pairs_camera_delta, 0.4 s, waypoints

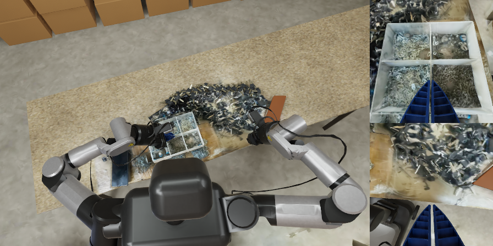R 305 59 1108, -13 7 99, 89 -43 15, 4. L -61 63 1158, 66 7 75, 31 88 -35, 2. Camera 1171, -2 -37 -93

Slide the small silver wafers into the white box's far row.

R: position x=+0 y=+0 z=+0 rotation rx=+0.0 ry=+0.1 rz=+0.0 grip=-1 | L: position x=-11 y=-10 z=+9 rotation rx=+0.0 ry=-0.4 rz=-1.9 grip=-2
